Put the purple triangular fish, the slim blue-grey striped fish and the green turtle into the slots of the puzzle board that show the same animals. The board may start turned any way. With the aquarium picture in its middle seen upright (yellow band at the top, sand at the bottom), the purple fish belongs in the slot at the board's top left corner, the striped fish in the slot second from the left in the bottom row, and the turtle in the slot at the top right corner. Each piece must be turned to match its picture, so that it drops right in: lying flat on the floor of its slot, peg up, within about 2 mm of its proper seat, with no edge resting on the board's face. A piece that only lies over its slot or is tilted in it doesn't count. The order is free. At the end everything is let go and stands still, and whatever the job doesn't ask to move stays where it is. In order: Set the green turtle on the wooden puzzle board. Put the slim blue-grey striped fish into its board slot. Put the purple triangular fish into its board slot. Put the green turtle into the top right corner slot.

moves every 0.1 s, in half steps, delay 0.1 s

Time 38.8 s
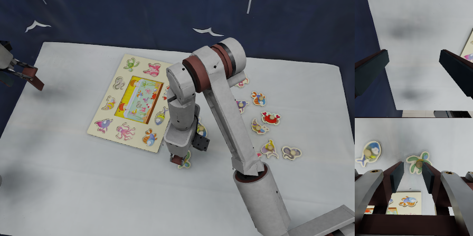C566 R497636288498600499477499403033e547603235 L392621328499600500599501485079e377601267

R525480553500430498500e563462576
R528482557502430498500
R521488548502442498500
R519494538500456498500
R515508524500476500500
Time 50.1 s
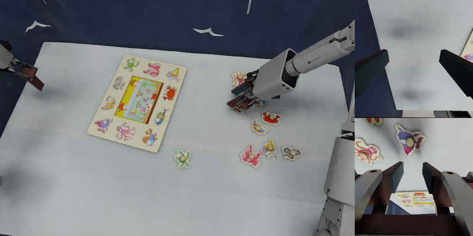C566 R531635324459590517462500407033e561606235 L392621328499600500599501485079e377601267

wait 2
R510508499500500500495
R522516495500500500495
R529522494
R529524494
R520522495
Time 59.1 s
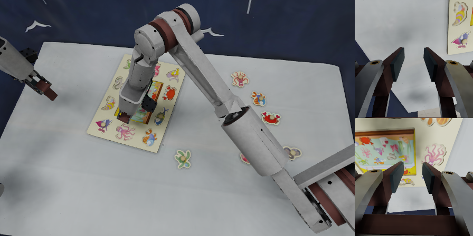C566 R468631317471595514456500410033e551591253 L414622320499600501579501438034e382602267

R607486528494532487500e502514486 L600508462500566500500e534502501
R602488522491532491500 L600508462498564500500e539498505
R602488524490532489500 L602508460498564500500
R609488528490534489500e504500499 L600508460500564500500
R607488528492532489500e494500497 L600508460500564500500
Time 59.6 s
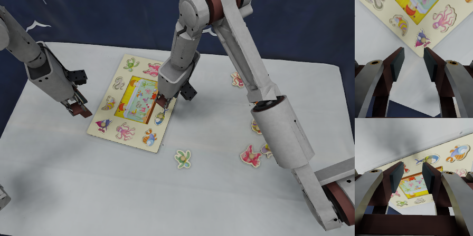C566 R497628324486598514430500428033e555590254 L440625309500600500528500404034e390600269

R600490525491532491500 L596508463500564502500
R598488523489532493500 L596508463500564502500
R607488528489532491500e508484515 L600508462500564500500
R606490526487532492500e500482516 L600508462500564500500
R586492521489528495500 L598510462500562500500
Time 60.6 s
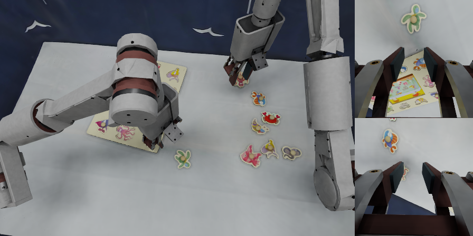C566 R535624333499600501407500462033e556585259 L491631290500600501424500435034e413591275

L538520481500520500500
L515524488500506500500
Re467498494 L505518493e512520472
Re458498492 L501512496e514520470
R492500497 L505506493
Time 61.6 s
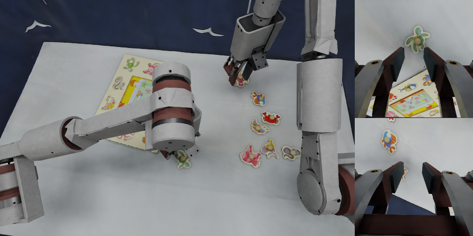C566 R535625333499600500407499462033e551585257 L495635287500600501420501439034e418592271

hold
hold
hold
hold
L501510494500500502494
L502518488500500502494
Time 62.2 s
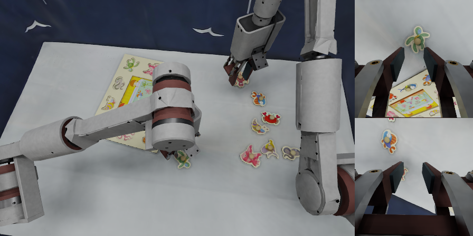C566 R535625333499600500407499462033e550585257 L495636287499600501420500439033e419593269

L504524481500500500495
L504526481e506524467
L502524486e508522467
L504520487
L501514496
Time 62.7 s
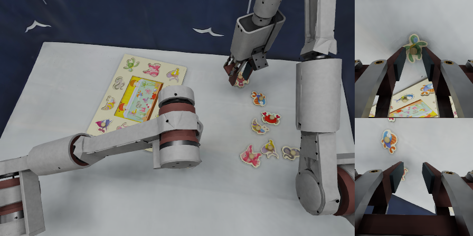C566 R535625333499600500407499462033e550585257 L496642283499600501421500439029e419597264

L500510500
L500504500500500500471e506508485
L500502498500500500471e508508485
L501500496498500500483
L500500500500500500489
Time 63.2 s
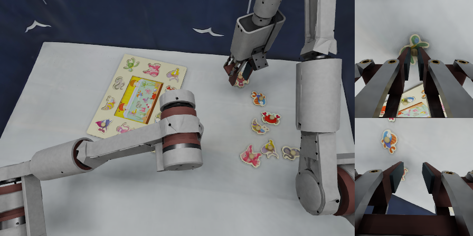C566 R535625333499600500407499462033e550585257 L496643284499600501421500439011e420598263

L500500500500500500489
L500500500500500500489
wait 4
L500486500
L500472500
L491466525500506500490
L480464549500512500490
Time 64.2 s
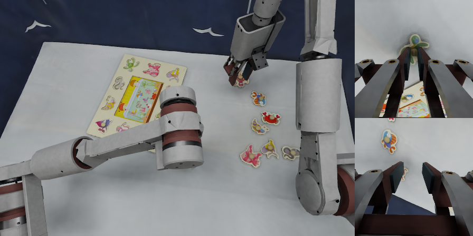C566 R535625333499600500407499462033e550585257 L495639284499600500419499441011e419596265

L468470579502516502490
L461480598502520502490
L458484607502522502490
L456486607502522502490
L454488605502520502490
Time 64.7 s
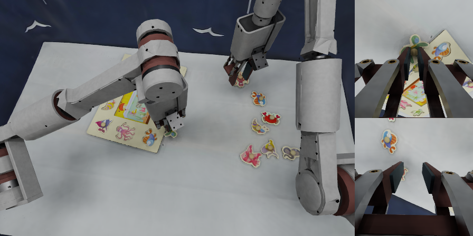C566 R535625333499600500407499462033e550585257 L486634308498600502409499459011e413587278

L454490605502520500490
L454492605502522500490
L452492607502522502490
L452492605502520502490
L452494605502520502490
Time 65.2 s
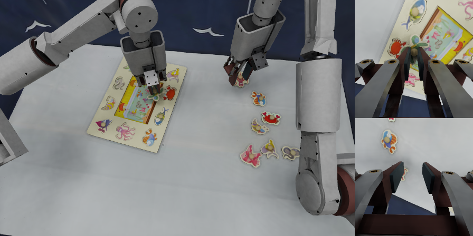C566 R535625333499600500407499462033e550585257 L474632336498600503402499480011e404576290

L451498603502520502490
L451498603502520502490
L457500585502516500490
L464502565502512500490
L475510540502506500490
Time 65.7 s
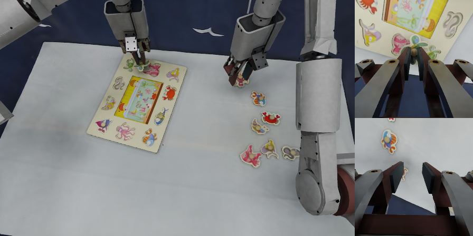C566 R535625333499600500407499462033e550585257 L462633360498600505400499498011e400565297

L479518521500502500490
L487516510
L492510503
L496504501
hold
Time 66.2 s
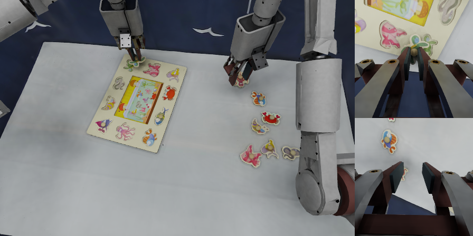C566 R535625333499600500407499462033e550585257 L460635362498600505400498498011e399564298

hold
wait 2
L492506501500498500490
L484514500
L480516499500498500490
L482516498500496500490
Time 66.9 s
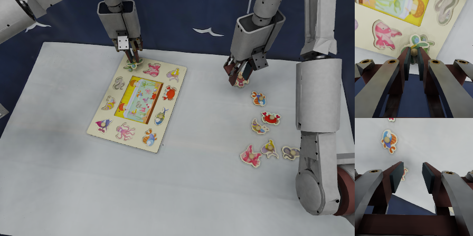C566 R535625333499600500407499462033e550585257 L457638362498600505400498497012e397566298

L486514500
L492510501
L494506501
L496504501
hold
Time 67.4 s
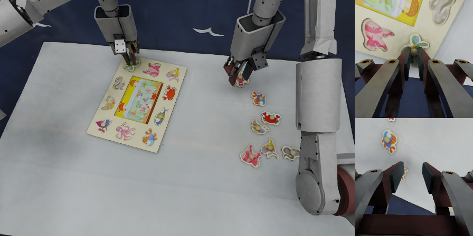C566 R535625333499600500407499462033e550585257 L455640362498600505400498496012e395567297

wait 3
L498504502
L497506505500502500490
L497504505
L496504503
L498504500
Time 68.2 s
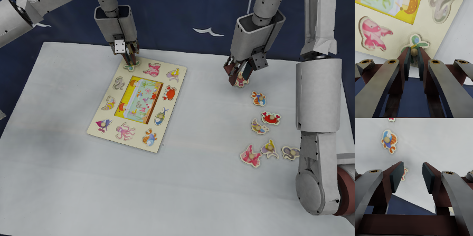C566 R535625333499600500407499462033e550585257 L454641363499600505400499497012e395567297

L498506500
L500508500
L500508500
L500506500
hold
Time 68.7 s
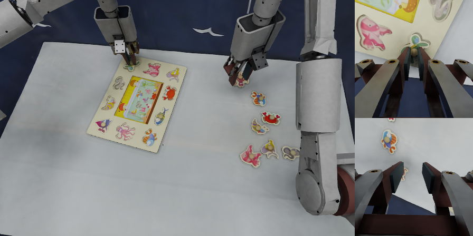C566 R535625333499600500407499462033e550585257 L454641363499600505400499497012e394567297

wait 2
L500488500
L500476500
L484472504
L471472508500496500490
L480488505
L500502500
L506508497
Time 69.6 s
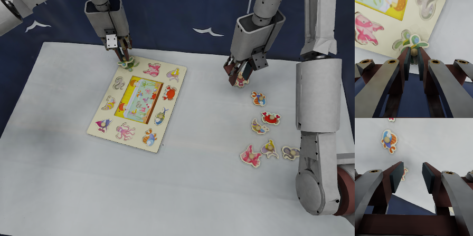C566 R535625333499600500407499462033e550585257 L450637364498600505400498495012e392566298

L508510497
L508510497
L506510497
L504508497
L504506497
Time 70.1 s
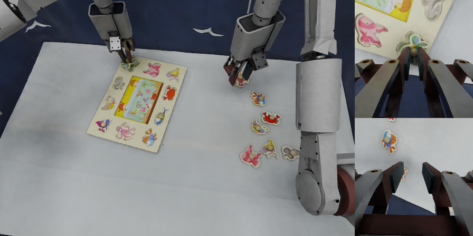C566 R535625333499600500407499462033e550585257 L452639363499600505400499495012e393567297

hold
hold
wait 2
L504504497
L508510497500502500490
L508510497
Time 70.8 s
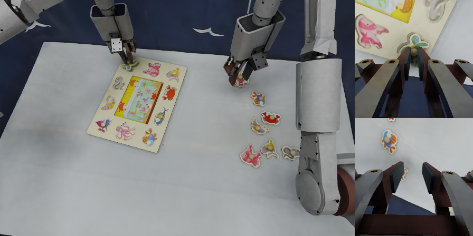C566 R535625333499600500407499462033e550585257 L453641363499600505400499495012e393568297

L504506497
L502504498
L500506500
L500508500
L500508500
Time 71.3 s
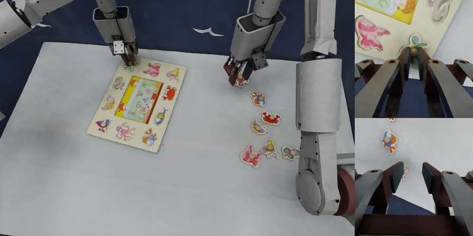C566 R535625333499600500407499462033e550585257 L453641363498600505400499496012e394568297

L500506500
L500504498
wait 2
L500502500500500500515
L500500500500500500515
L500500500500500500513
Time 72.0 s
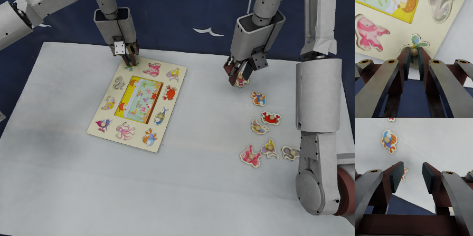C566 R535625333499600500407499462033e550585257 L453642363498600505400498496022e394568297

hold
hold
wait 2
L500484500
L500466500
L500448500500500500526
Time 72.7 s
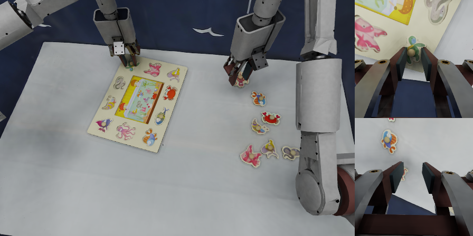C566 R535625333499600500407499462033e550585257 L453640362498600504400498496024e394567297

L500436500500500500526
L500432500502500500540
L502432500502500500530
L502448500500502500521
L502464502500502500506
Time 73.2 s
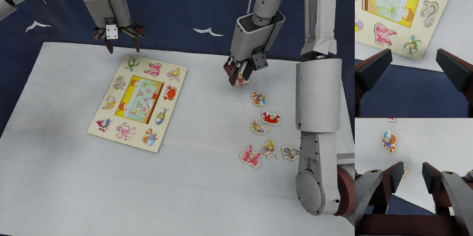C566 R535625333499600500407499462033e550585257 L453624362498600505400498496077e393562299

L500482500
L500494500
hold
hold
hold
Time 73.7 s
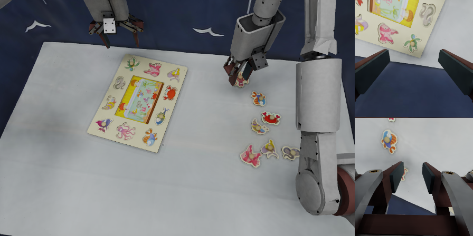C566 R535625333499600500407499462033e550585257 L453622362498600505400498496077e393561300

hold
hold
hold
hold
hold
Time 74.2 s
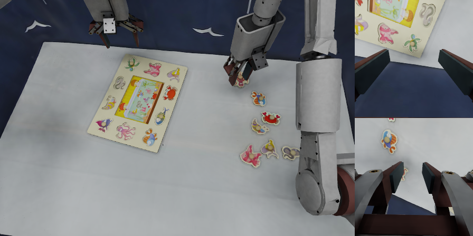C566 R535625333499600500407499462033e550585257 L453622362498600505400498496077e393561300

hold
hold
hold
hold
hold
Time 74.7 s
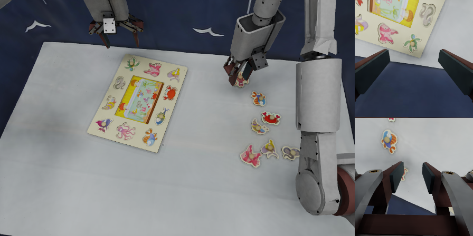C566 R535625333499600500407499462033e550585257 L453622362498600505400498496077e393561300

done
